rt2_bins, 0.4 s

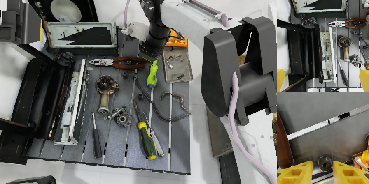R 475 27 18, 19 17 -97, 93 -34 12, 23. L 273 270 310, 46 -2 -89, -1 -100 2, 94. Camera 48 3 555, 45 9 -89, 10 -99 -5

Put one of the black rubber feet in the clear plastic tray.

0 128 128 128 128 129 129 238 128 128 128 128 128 128 0
